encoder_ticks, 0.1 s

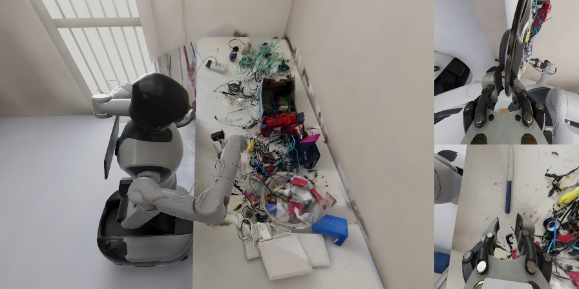R joints 24 -67 -8 -96 12 -39 65, 344 43 107, -15 38 -91, 93 38 1, 34. L joints 173 -89 -150 -101 -62 -29 -86, -36 459 55, 86 -32 -39, 37 -12 92, 9. Camera 270 -693 1184, 3 61 -80, 100 -4 0
2325,1288,1960,954,2183,1601,2786,34,4022,1036,337,898,1344,1720,1065,9

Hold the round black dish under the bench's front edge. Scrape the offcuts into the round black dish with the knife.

2324,1288,1960,954,2183,1601,2785,34,4006,1062,323,862,1359,1757,1125,0
